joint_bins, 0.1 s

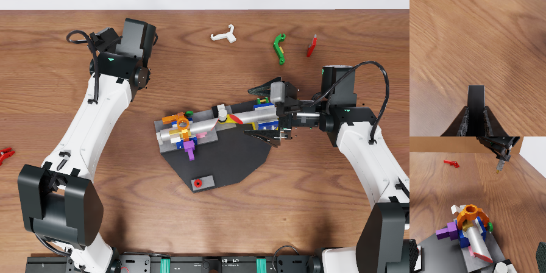R joints 2 92 60 -24 -74 -58, 334 -79 217, 14 96 -24, 99 -13 4, 94. L joints -13 106 91 -50 -29 -43, 449 232 187, 48 40 -78, 60 -80 -4, 13. Camera 41 24 908, 32 0 -95, 0 -100 0

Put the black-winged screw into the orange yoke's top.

128 129 130 125 128 125 255 120 123 121 132 124 127 0
